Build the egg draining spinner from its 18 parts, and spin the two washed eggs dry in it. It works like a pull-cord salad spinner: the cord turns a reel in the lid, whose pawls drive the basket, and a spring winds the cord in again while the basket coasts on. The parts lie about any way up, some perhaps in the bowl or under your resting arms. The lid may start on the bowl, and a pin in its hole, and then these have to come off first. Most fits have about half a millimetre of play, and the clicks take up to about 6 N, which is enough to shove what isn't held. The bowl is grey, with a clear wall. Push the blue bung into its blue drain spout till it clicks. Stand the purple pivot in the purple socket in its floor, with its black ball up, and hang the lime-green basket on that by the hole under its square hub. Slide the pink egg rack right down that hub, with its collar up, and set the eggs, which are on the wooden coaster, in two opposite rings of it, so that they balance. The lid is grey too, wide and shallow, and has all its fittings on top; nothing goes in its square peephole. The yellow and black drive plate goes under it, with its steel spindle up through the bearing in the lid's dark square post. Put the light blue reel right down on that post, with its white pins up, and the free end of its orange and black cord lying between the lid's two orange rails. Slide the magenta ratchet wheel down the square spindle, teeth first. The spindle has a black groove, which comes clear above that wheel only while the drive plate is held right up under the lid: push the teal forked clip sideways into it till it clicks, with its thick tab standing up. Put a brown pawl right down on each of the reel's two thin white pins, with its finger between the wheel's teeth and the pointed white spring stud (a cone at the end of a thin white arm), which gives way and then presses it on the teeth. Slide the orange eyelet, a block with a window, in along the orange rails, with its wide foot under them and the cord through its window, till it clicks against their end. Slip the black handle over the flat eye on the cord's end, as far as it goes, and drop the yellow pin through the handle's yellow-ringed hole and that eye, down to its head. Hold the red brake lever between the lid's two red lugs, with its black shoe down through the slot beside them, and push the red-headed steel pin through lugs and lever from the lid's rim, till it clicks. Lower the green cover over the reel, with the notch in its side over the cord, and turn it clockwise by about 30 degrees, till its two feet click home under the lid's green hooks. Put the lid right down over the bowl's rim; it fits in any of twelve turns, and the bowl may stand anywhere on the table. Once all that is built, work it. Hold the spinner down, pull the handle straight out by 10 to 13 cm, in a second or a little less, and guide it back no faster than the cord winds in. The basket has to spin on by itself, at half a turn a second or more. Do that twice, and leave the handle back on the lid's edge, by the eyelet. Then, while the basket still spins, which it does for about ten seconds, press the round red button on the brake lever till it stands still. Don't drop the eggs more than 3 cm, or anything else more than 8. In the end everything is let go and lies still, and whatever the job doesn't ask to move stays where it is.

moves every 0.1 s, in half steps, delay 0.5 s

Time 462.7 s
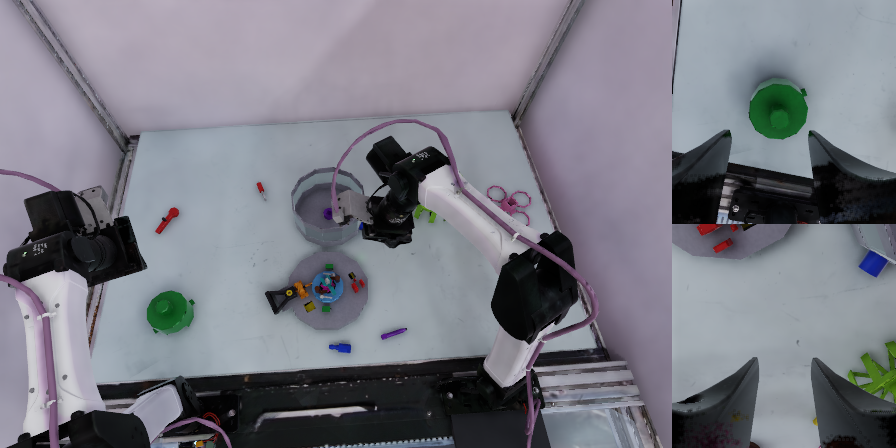C560 R525695354470596501496497600034 L395678331485586548595499531055

R563518513496508504500
R573516518496510504500
R561518513496508504500
R563524513496508504500
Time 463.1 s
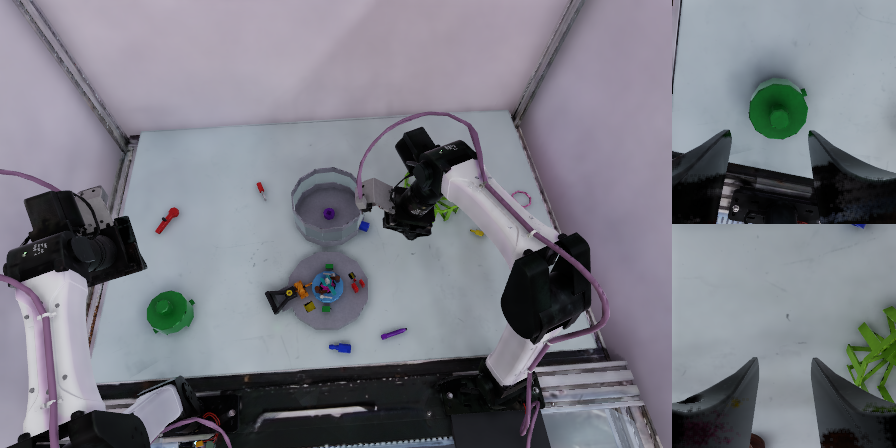C560 R535695359469595505505496600034 L395678331485586548595499531055

R559532513494508504500
R569540518494510505500
R555540514494508504500
R555554516492508503500
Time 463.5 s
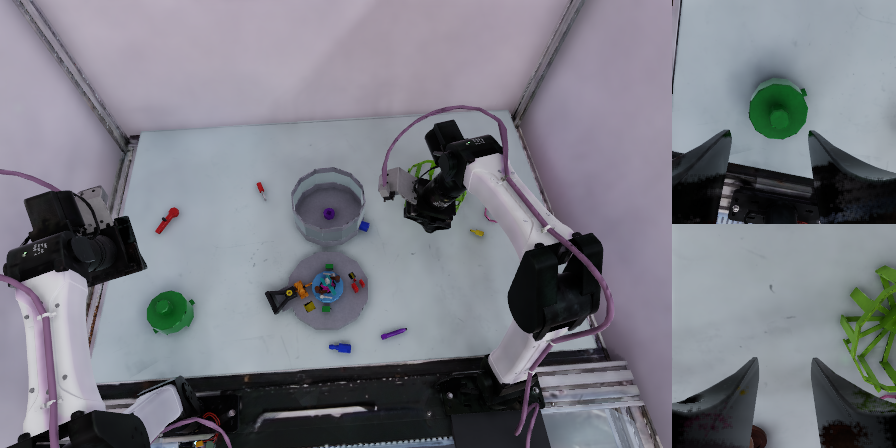C560 R546695363468594508513496599034 L395678331485586548595499531055

R551570516490506503500
R559586521490506505500
R549580514490504503500
R547580516492504503500
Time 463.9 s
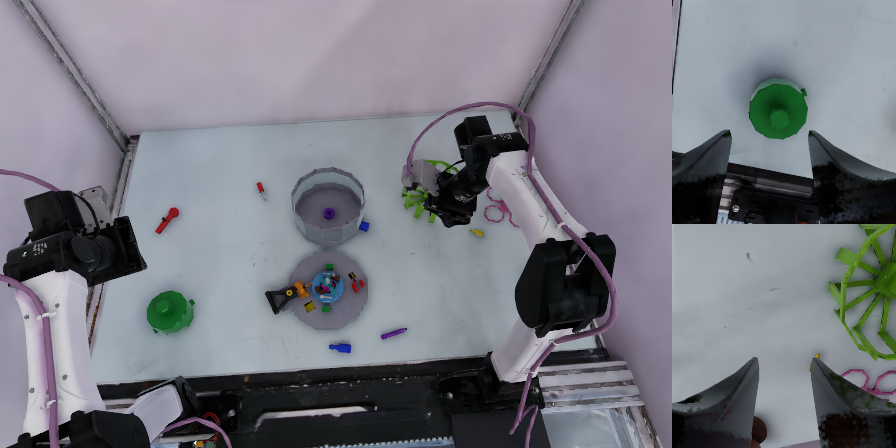C560 R557695367468594513522494597034 L395678331485586548595499531055

R535574515492502505500
R533574515492502505500
R533576509490504505500
R530570504492504505500
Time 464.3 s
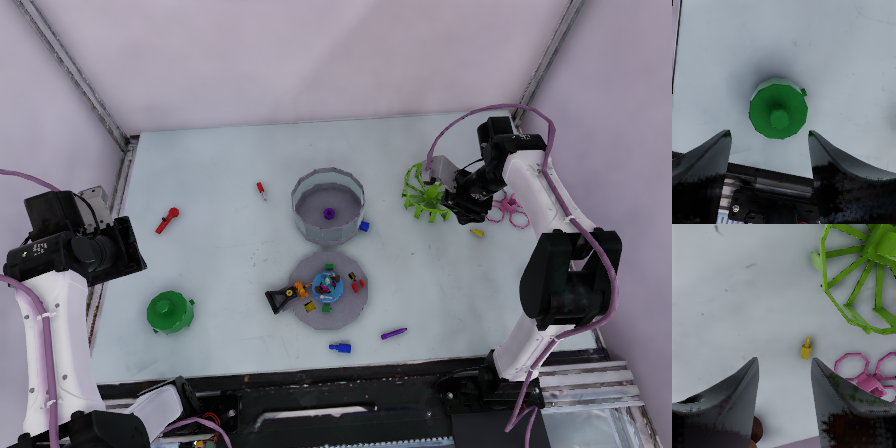C560 R566699370468593515529494596034 L395678331485586548595499531055

R520562502492502505500
R514558501492500505500
R510556499490498505500
R510556497490498505500
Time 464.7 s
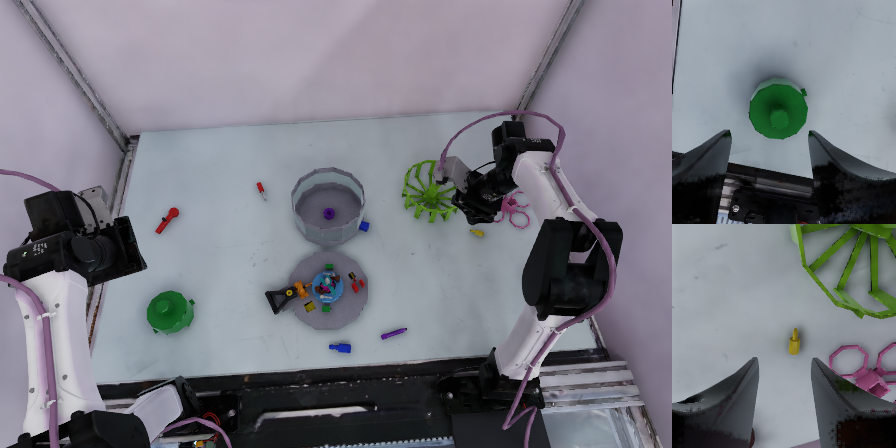C560 R573705373468593517533494594034 L395678331485586548595499531055

R508554495490498505500
R508550495492498503500
R508550495492500503500
R505548492490498505500
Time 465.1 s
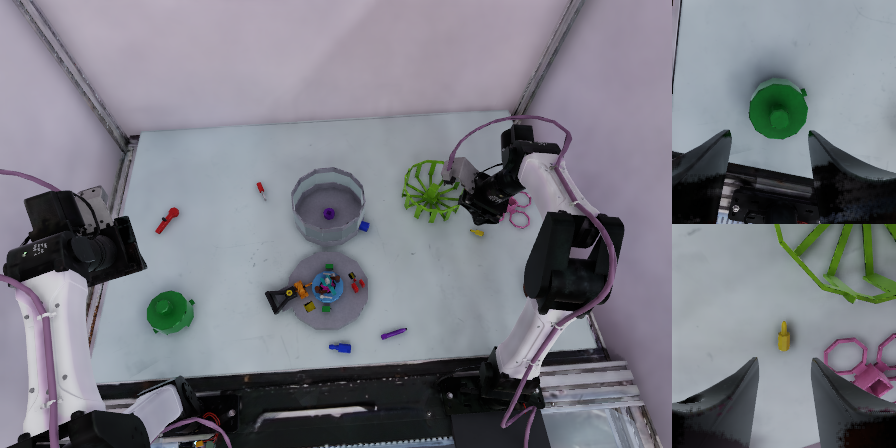C560 R577709375468593518536494593034 L395678331485586548595499531055

R501548488490498505500
R497546486488496505500
R495542488490496505500
R495540486490496505500
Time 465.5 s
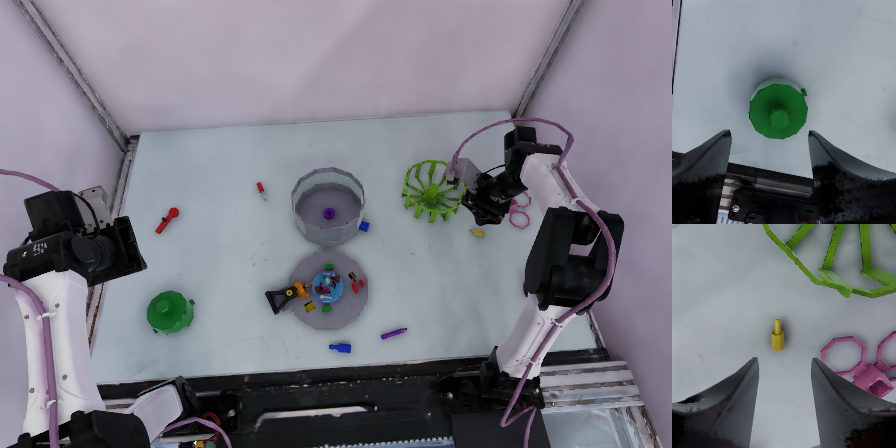C560 R579711376468593519537494593034 L395678331485586548595499531055

R495540486488496505500
R495538486490498503500
R497526490492498501500
R499510492
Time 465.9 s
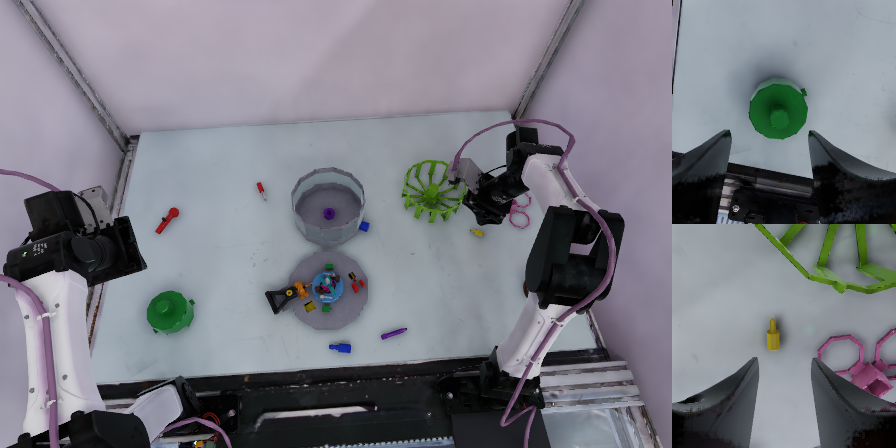C560 R580712377468593520538494592034 L395678331485586548595499531055

hold
R500494502
R500494502
R500494502
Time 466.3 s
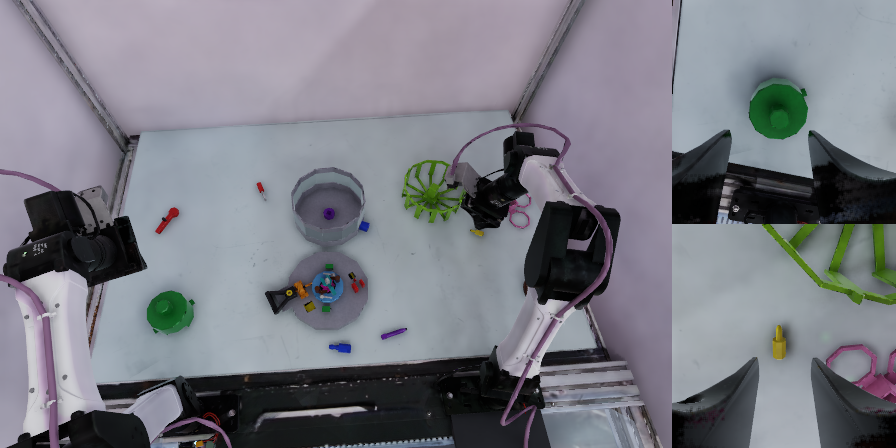C560 R580716375466593515537498593034 L395678331485586548595499531055

R500494502
R500494502
R500496502
R500496502
R500496502
R500496502
R500496502
R500496502
R502496502
R502496502
R502496502
R500496502
R494506504
R490516503
R488528503
R490536503
R488538499
R486544495
R485546493
R485546493
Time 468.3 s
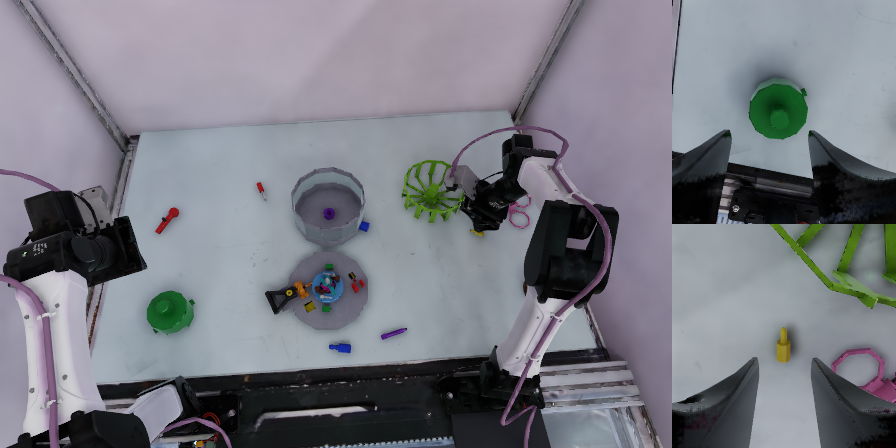C560 R580717375466593515537499593034 L395678331485586548595499531055

R485546491494500502500
R485546491494500502500
R487546491494500502500
R485546489494500502500
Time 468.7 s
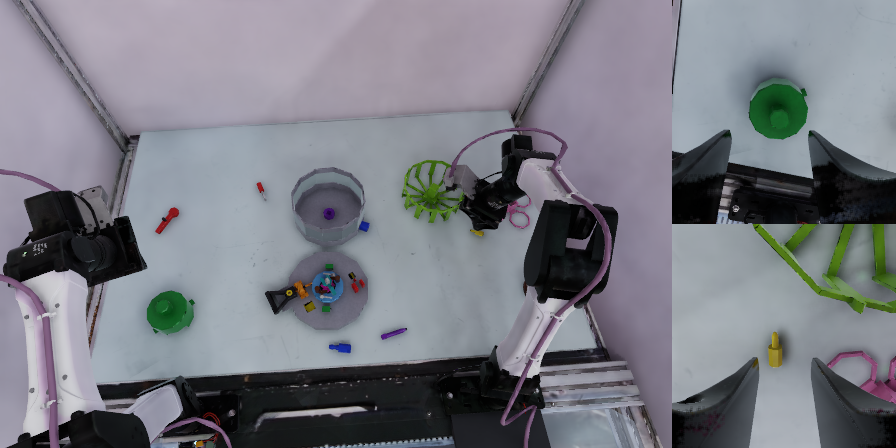C560 R580718377466593517537496593034 L395678331485586548595499531055

R485542489494500502500
R485536487494500502500
R487532489494498502500
R487530489492498501500
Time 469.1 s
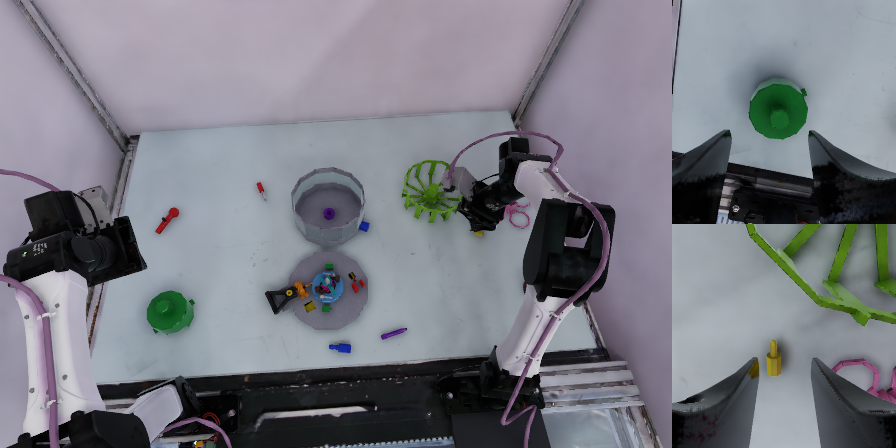C560 R579721377466593518537496593034 L395678331485586548595499531055

R487530487492498501500
R487530487492498501500
R489526489494500502500
R493516491
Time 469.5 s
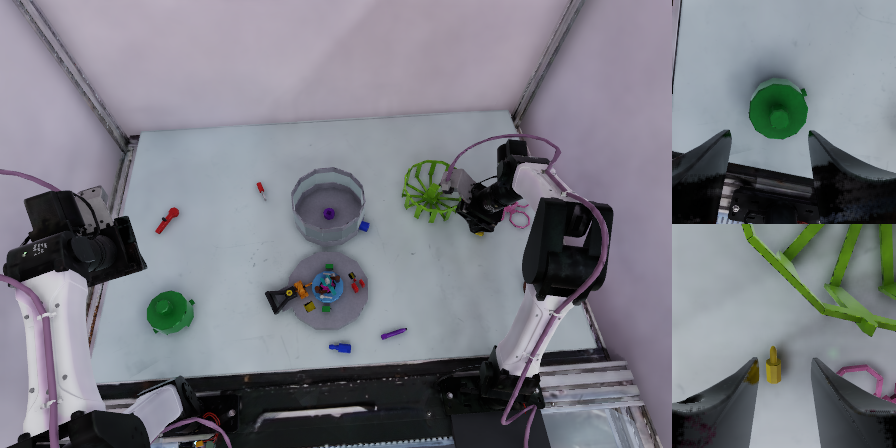C560 R579722377466592518537495593034 L395678331485586548595499531055

R498506498
hold
hold
R500500500500500500465
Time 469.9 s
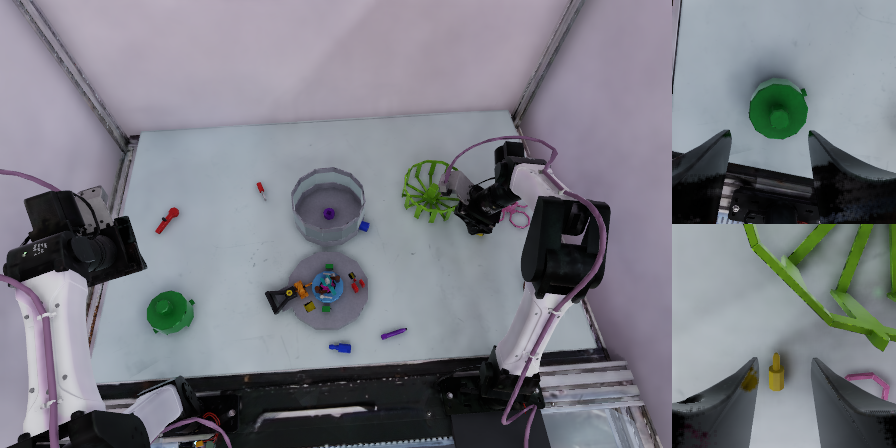C560 R578725376466593515536498593034 L395678331485586548595499531055

R500500500500500500465
R500500498500500500477
hold
hold
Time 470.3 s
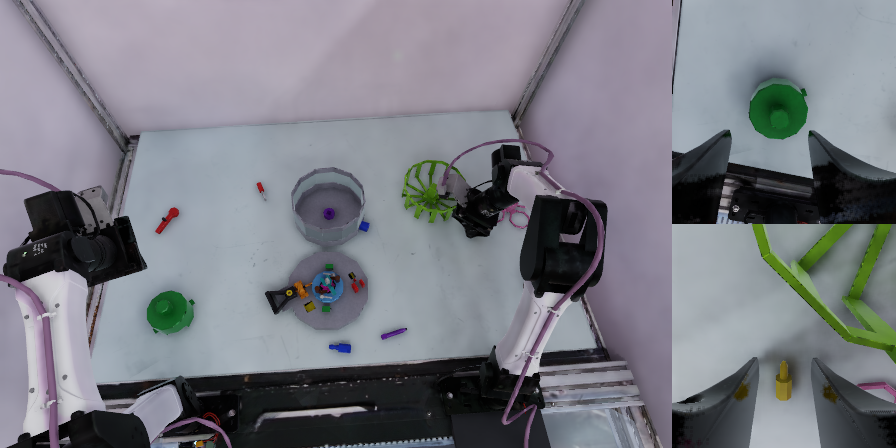C560 R577726376466593515537499593034 L395678331485586548595499531055

hold
R500488498 L500498500
R500478498
R502456498
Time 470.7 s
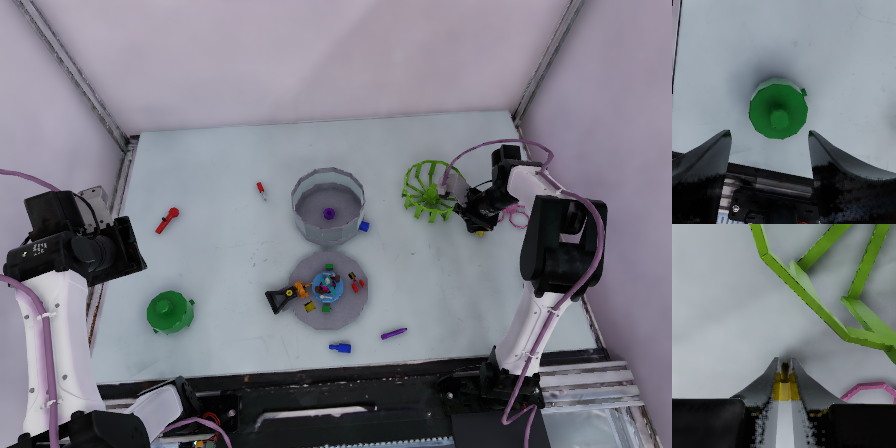C560 R577726376466593515537499593004 L395678331485586548595499531055

R506436498
R510406499500504500496
R514382505502506500496
R516374501502506500496
R518368495500508502496
R517370487496508502496
R520370482494510504496
R518396479494508502496
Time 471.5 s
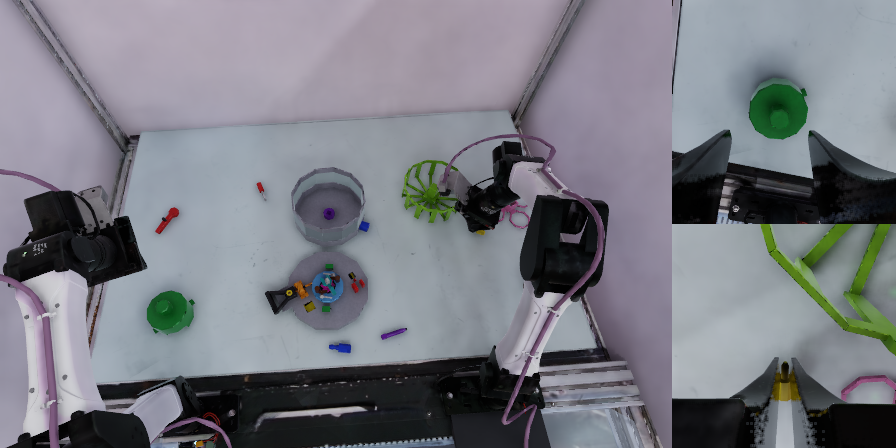C560 R577723376466593512537501593004 L395678331485586548595499531055

R518400475496508504496
R516402471496508504496
R518388475500510502496
R518404481502508502496
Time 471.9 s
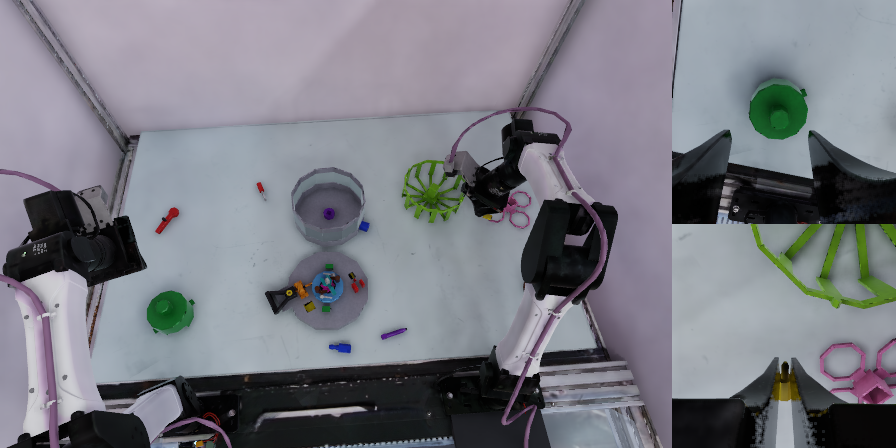C560 R578708378466593514539501592004 L395678331485586549595499531055

R514408477506508502496
R512408475510510503496
R514390479518510501496
R513398485520508502496
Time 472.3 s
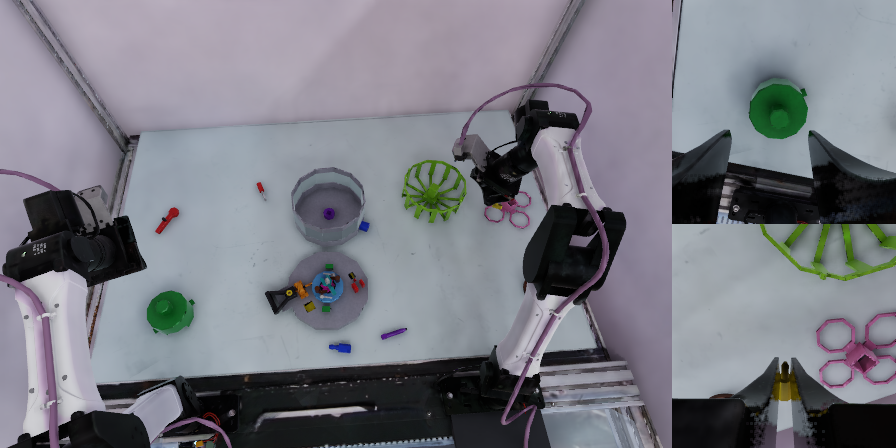C560 R580695378465593514541501591004 L395678331485586548595499531055

R495392482520514506496
R478398476517518509496
R464412475509528519496
R460424475502534524496
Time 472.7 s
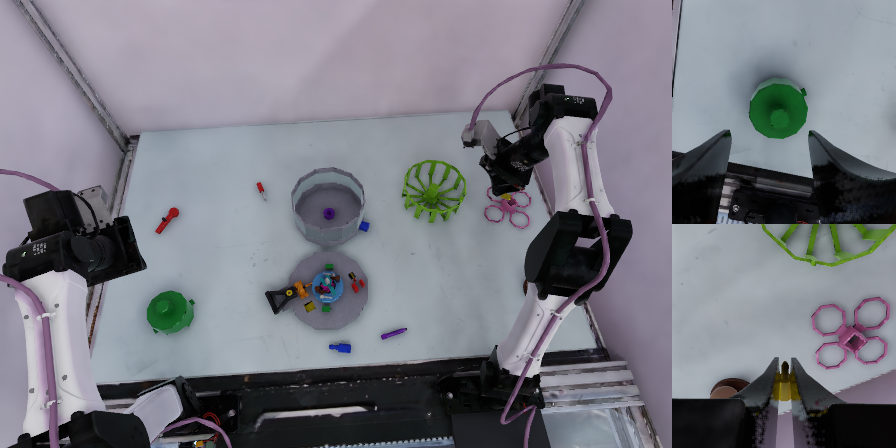C560 R581686378465592517544500590004 L395678331485586548595499531055

R448438476494538530496
R438450477487538533496
R430456476483538533496
R428458476481538535496
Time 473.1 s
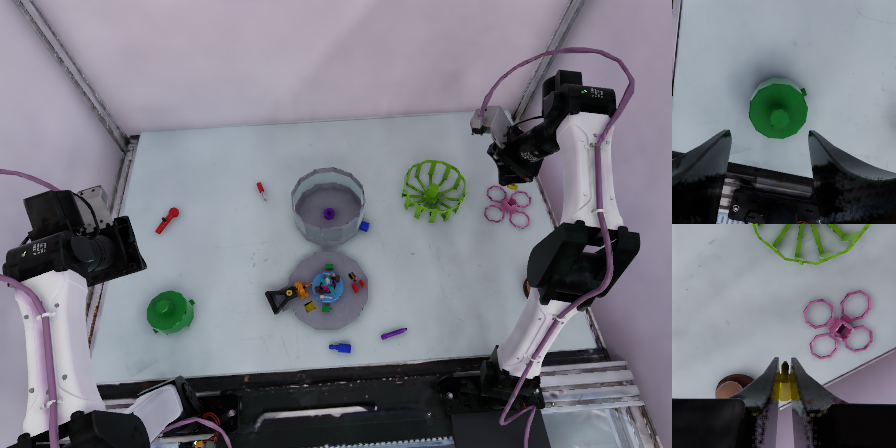C560 R581675377464590525549495587004 L395678331485586548595499531055

R430460476475536532496
R432462476473536532496
R434466477471534532496 L530502504504506506496
R437474479471532532496 L556504507507512511500
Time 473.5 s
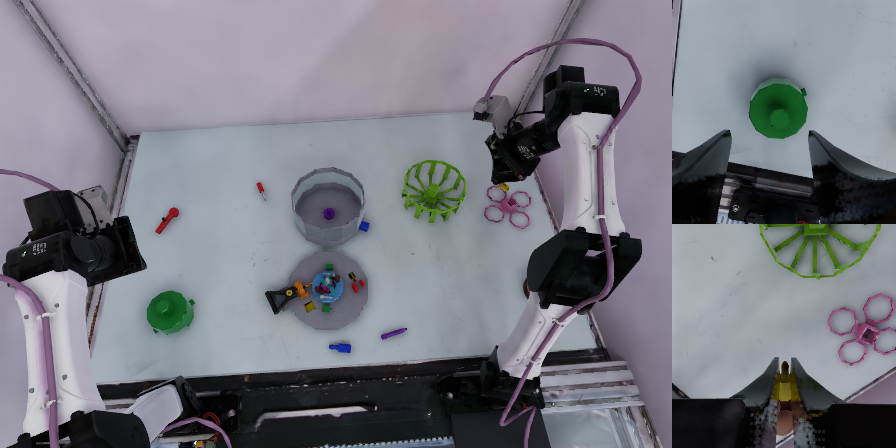C560 R574672375458587527563507577004 L395678331485586548595499531055

R451478484476526526496 L562506507507514511500
R461482487478522520496 L560506505511510509491
R469488489483516517496 L542506507511504509491
R473490490485514515496 L539508509511504509493
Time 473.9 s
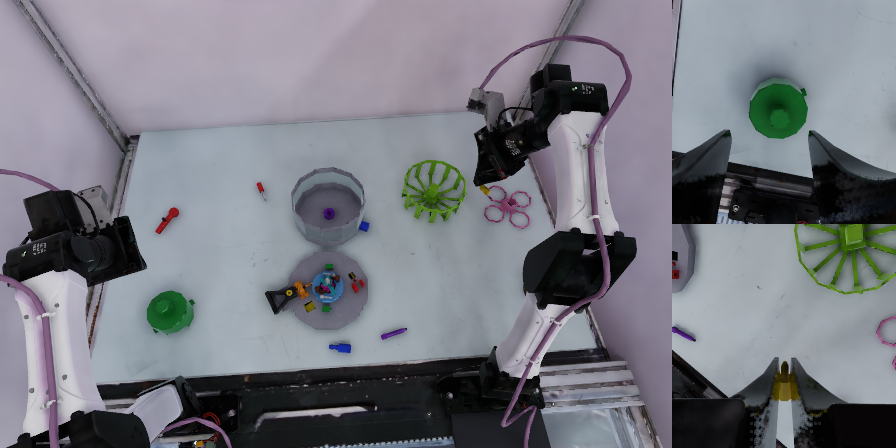C560 R564669373450583524573525564004 L395678331485586548595499531055

R477492492487510513496 L535508509511502507500
R481496492489508509496 L527506510511500507500
R484496495491506507496 L521504510510500505500
R484498495491504507496 L517504509508500505500
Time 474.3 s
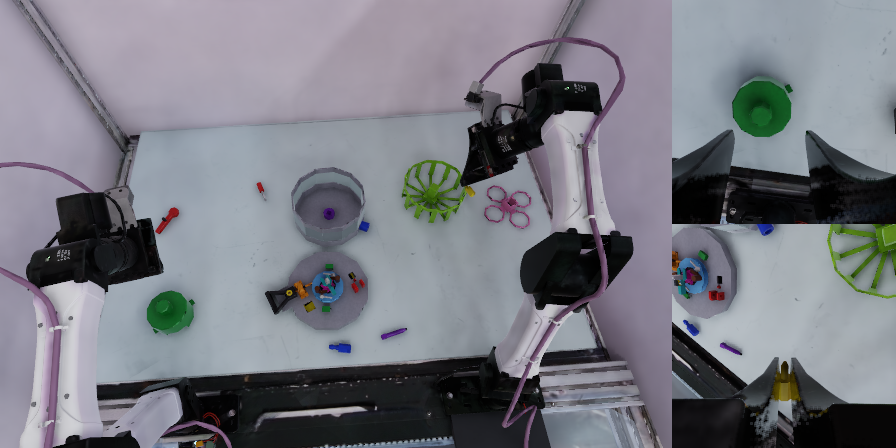C560 R558667371444580522576540551004 L405678331486585551598503522047

R486496495493504507496 L515506507508500505500
R488498497493504507496 L518506505508500505500
R488498497494504505496 L520506506508500505500
R490498497496502504496 L514504505508500503500
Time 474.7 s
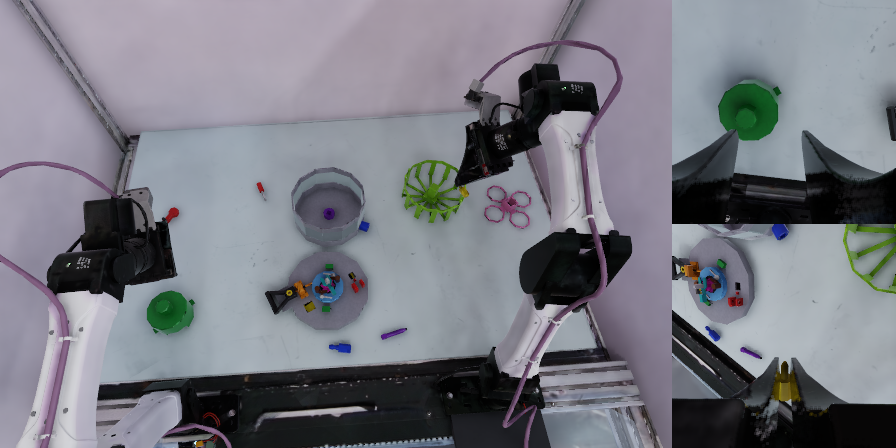C560 R555666370441578521577546544004 L411679332486583554598505518044

R492498497 L507504507508498503500
R494500500 L500504504506496502500
R496500500 L502504504
R496500500 L502504504
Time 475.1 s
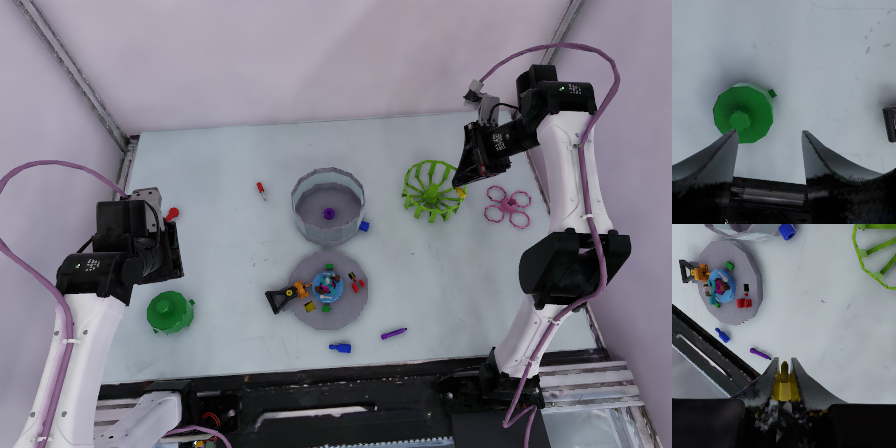C560 R554666370440577520577550541004 L413679332485582556598507516044

R496500500 L504504504
L502504502
hold
hold
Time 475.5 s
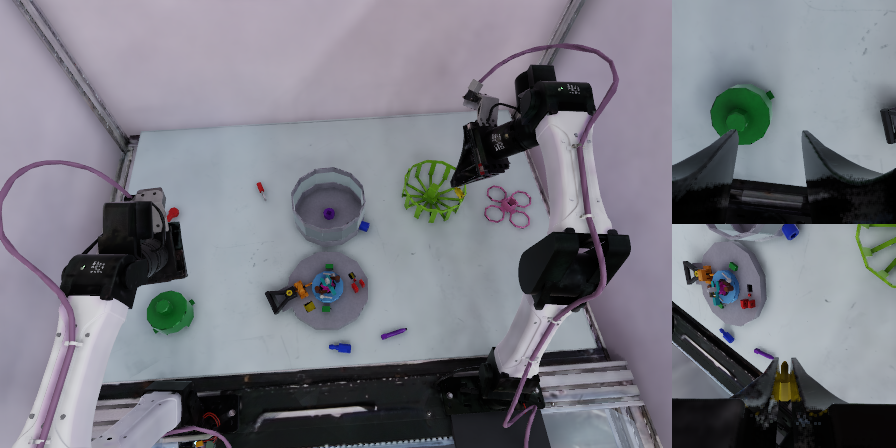C560 R553666370439577519577550539004 L414679332484581557598508516044

R490500497492504505496 L530502504506506504492
R480500494485510509496 L560506507507514509492
R470500494479514514496 L586508507511520511494
R475498492481512511496 L560504507509510509500
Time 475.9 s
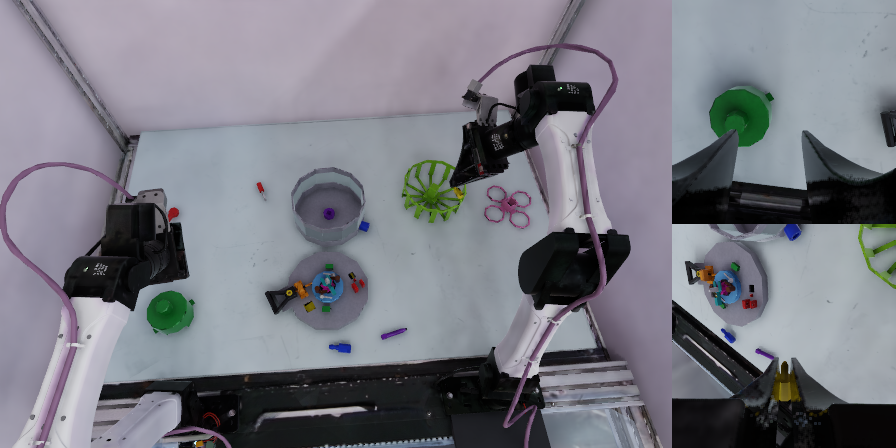C560 R552666370439577519576551539004 L415680333483580558598508517044

R474498494479514510496 L554502508513506511500
R474498494477516510496 L553502510513504513500
R472498494473518512496 L573506512515510515500
R478498494477514508496 L555506510511506513500
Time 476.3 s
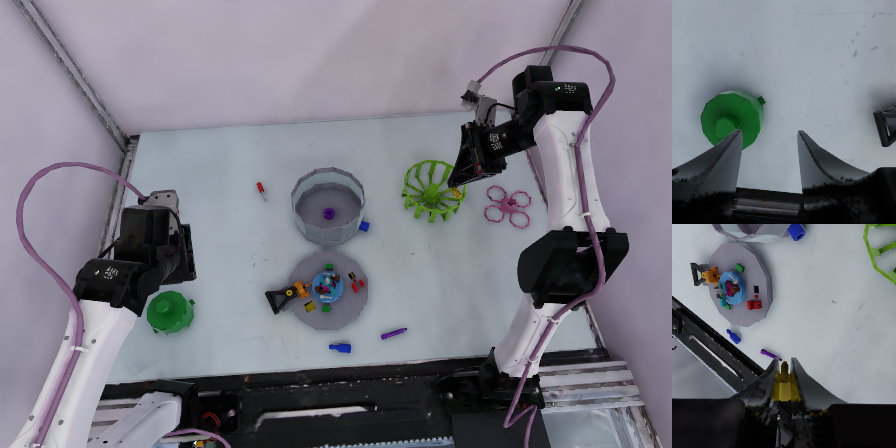C560 R551666370437576518576554536004 L421681333485578561599510511038

R478500494477514508496 L551508514511504513500
R479502492475516508496 L553506514513504515500
R475500490471518510496 L573508514515510517500
R481498490477514508496 L555508512511506515500
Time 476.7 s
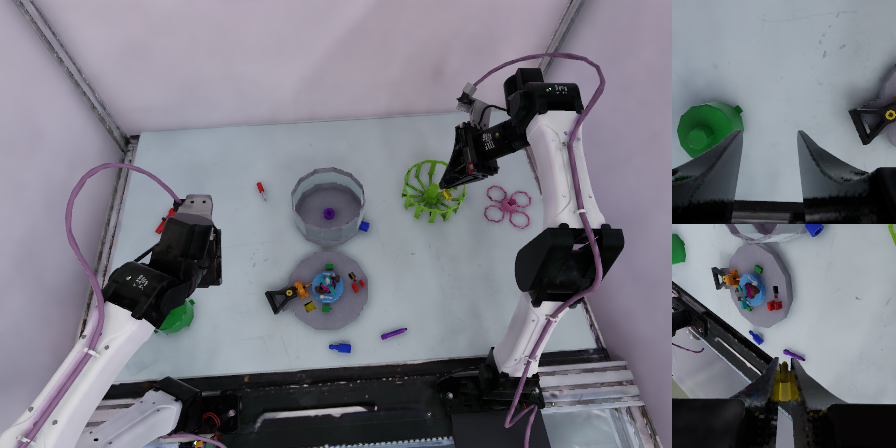C560 R547667369435574514575561526004 L433681334488573567599515501038

R483502493475514506496 L551506514513504515500
R483504493473516506496 L555502516515506515500
R479508492467518505496 L575502516517512517500
R483506493474514504496 L559500515513508513500
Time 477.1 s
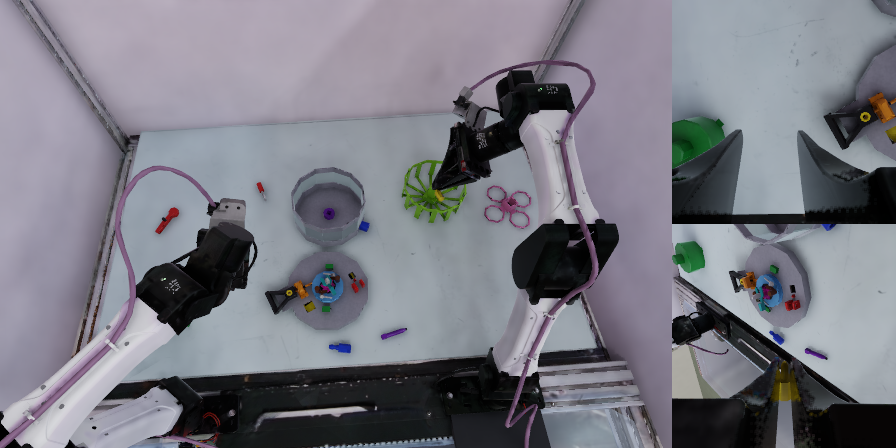C560 R543667368432573510574566513004 L444682334490569572598520494038

R473518492474512502496 L559492519515506511500
R463532489472510498496 L564484521519508510500
R453544488468510497496 L583482521521512512500
R464534495478508496496 L565488517517510511500
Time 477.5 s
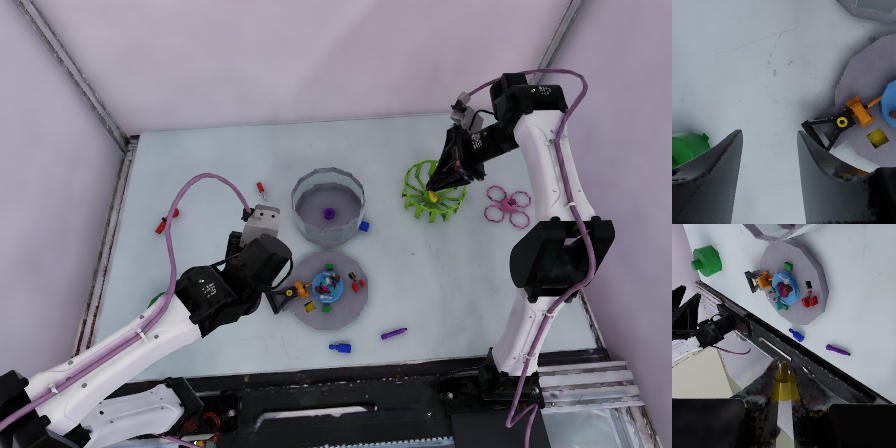C560 R541668368431572507572569501004 L455685335491564576595528488038

R468548503484510497496 L563488519517510513500
R471558506490512497496 L564486521517512515500
R463574505492512497496 L585486521519516518500
R471548508500510498496 L567488517515512515500
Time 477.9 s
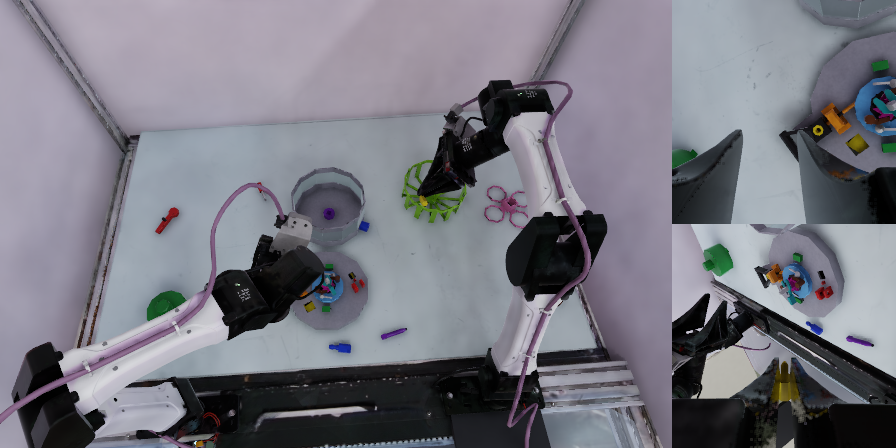C560 R536671366430571500571569487004 L466686336493560580592534482038

R469538516506510500496 L565490517517512517500
R468536520510512501496 L567486519519514518500
R465550515508512503496 L585486521520518520500
R469532512510510503496 L567488517515514517500
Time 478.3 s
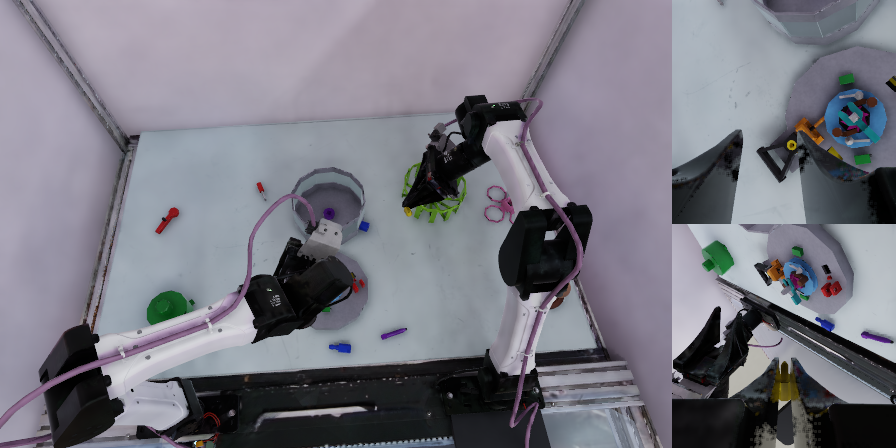C560 R530681364431571492571566475004 L477687337497554584589539478038

R475514516514508503496 L567488517515514517500
R480502522516508503496 L571486518517514517500
R480506518514508503496 L587486519521516518500
R485498513512506503496 L569492514517514515500
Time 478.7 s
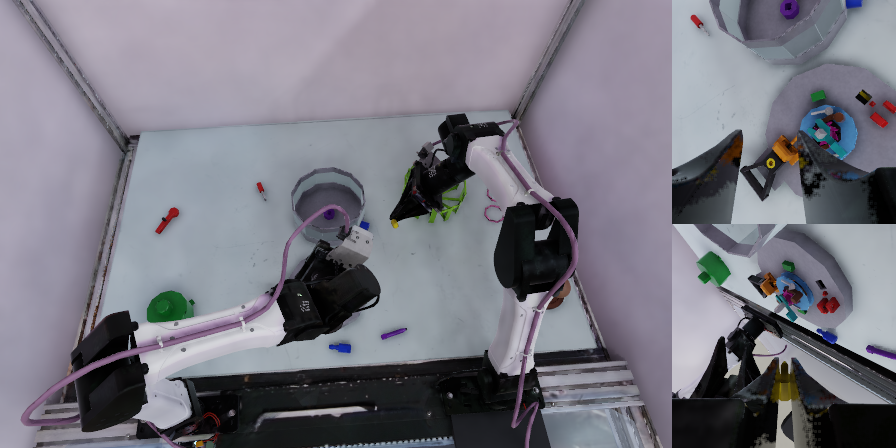C560 R525692363431571490570564468004 L489688338501549587585546473038

R489488511512504503496 L569494516517514517500
R495478514512502503496 L567488519517514517500
R499476512512502501496 L574486522517514515500
R499476508510502501496 L555490516513510513500
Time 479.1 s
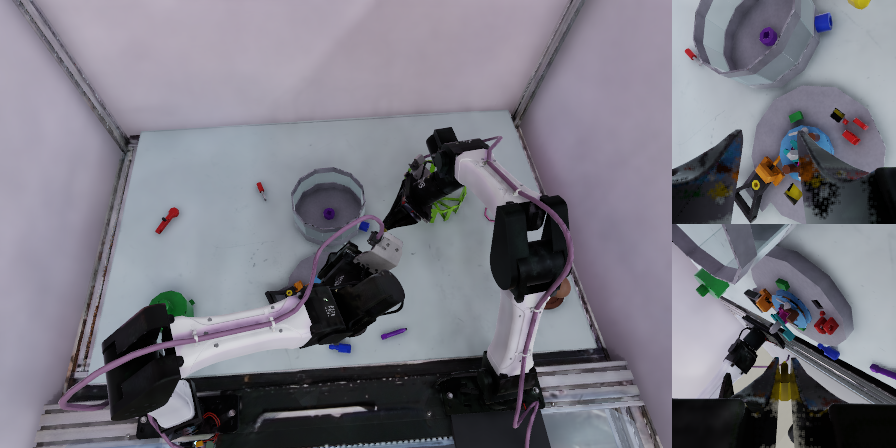C560 R521700363430571492569564465004 L500689339506544590579553469038

R501476508510502501496 L536494523511506513500
R501476508510500501496 L523492532509502509500
R502478506510500501496 L520492532507502507500
R502484504508500501496 L511498537505500506500
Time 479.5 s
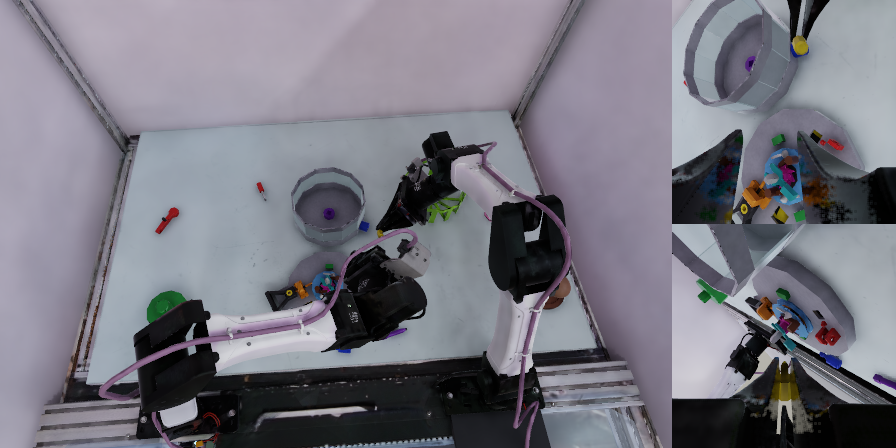C560 R519702364430571493568564465004 L511690341511539592573560466038

R502492504 L507500537504500506500
L505500539
R502504502 L505500533
R502506500 L506502529
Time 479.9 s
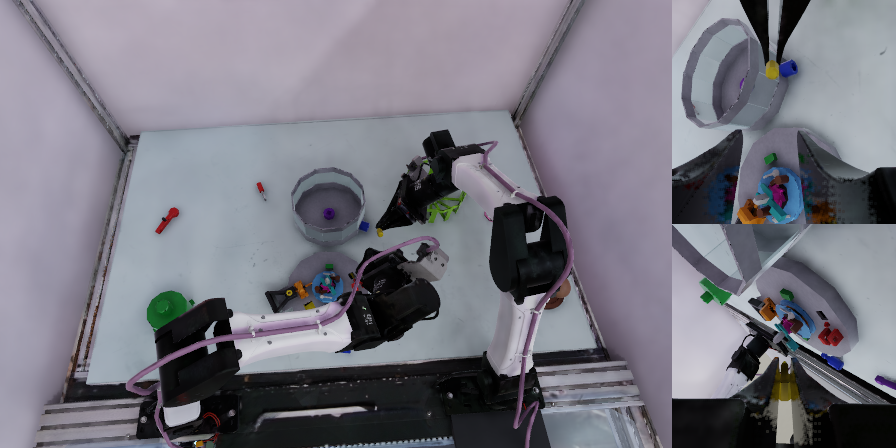C560 R519700364429571495568565466004 L518690342514535593569564465038

R502506500 L508502527
R502506500 L508504529
R502506500 L507506533
R502506500 L508506527
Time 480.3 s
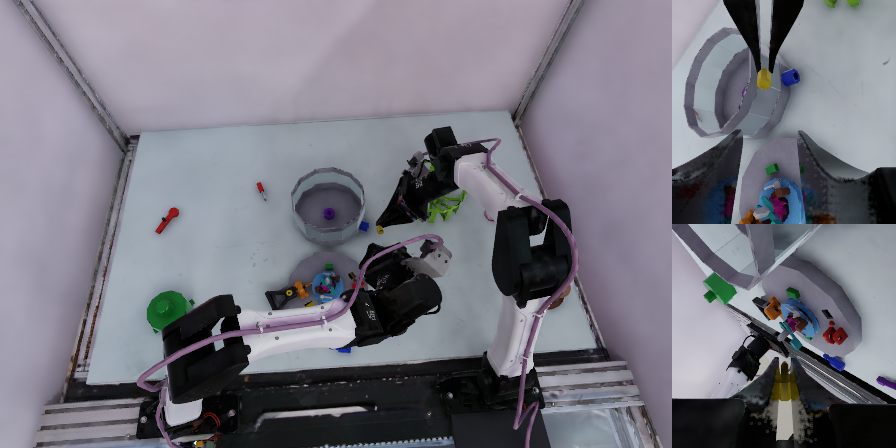C560 R519698365429570497567567468004 L519691345513534593568565467038

R502506500 L508504521
R502506500 L509500515
R502506500 L507500515
R502506500 L507500513
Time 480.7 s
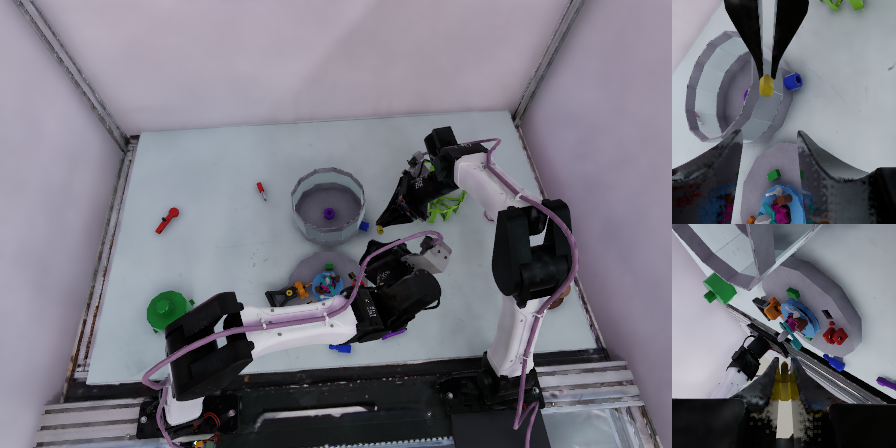C560 R519698365429570497567567468004 L519691347513533593568566467038

R502506500 L505500512
R502504500 L501502508
R502506500 L500502504
R502504500
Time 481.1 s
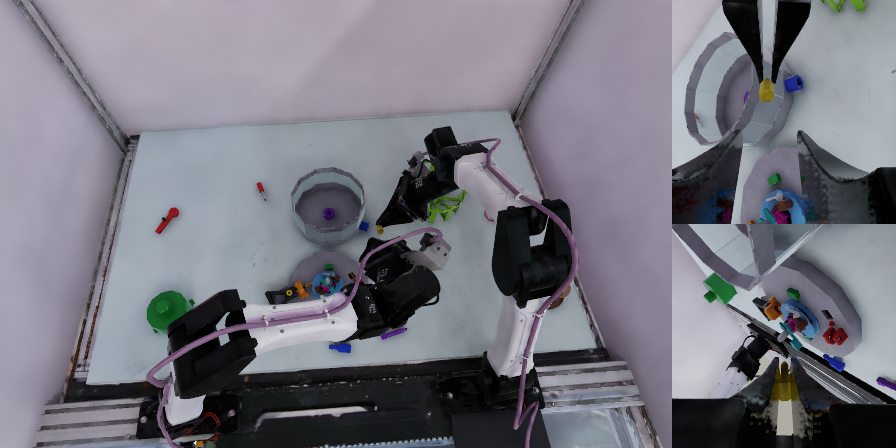C560 R519698365429570497567567468004 L519692348513533593568566467038

R502504500
R502504500
R500504500
hold
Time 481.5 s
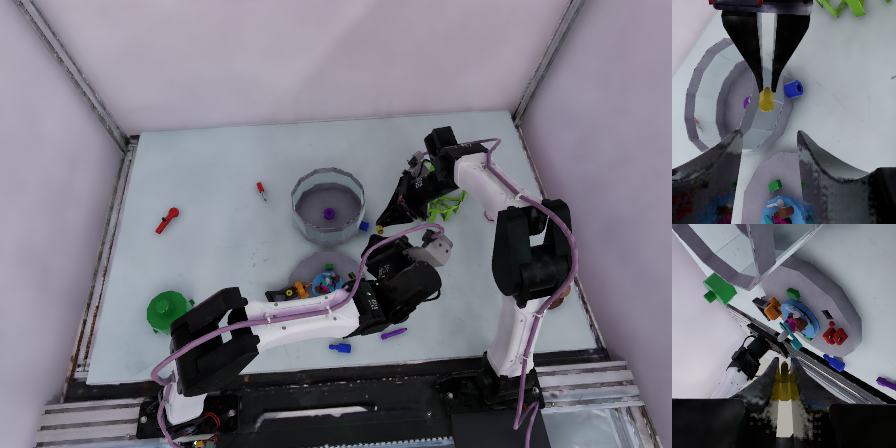C560 R519698365429570497567567468004 L520691350514534593567566466037

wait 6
L499504512
L500506524502498502500
L502506524
L504506526
L506502523504502500500
L510498525
L511494519504502496500
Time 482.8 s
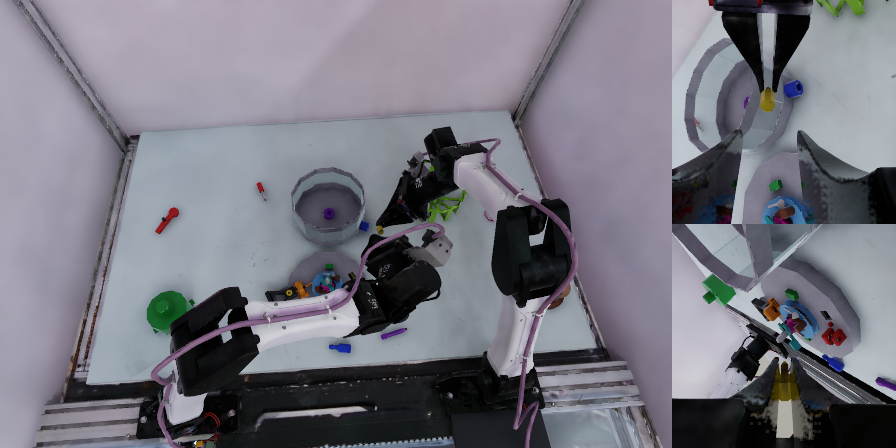C560 R519699365429570497567566468004 L520692351513534593567566466037

L511496519504502496500
L513496519504502494500
L513496519504502494500
L512498523502502494500
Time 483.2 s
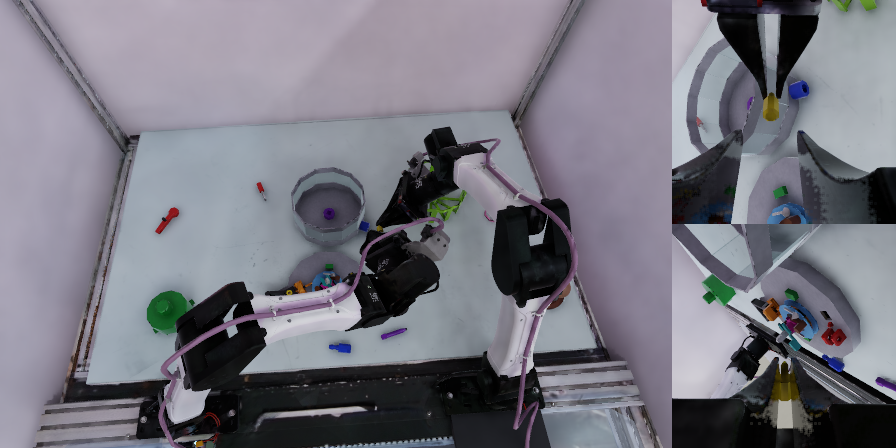C560 R519699365429570497567566467004 L519694354511534593565568467037

L511498517
L511494511502502494500
L510494505502502494500
L510494503502502494500
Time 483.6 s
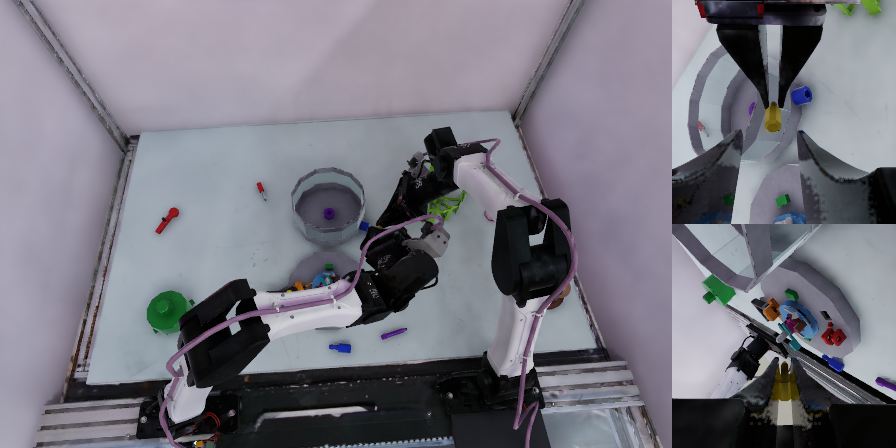C560 R519699365429570497567566467004 L519694357511534594565569468037

L510494503502502494500
L510494503502502494500
L510494503
L508496503
